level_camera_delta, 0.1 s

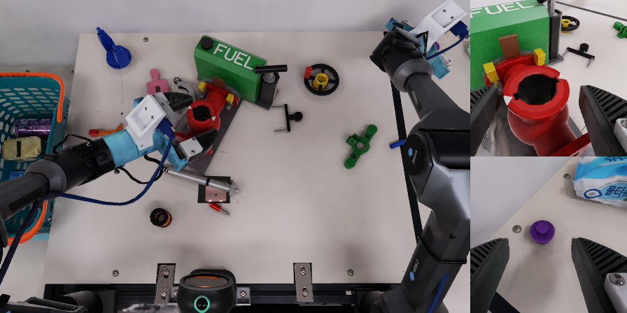R 440 656 457, 65 60 46, 59 -1 -81, 59. L -79 624 268, 75 41 52, 57 -1 -82, 79. Camera 709, -1 96 28, 100 1 0

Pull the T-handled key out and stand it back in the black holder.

R500500500500500500499 L504503507500499501499
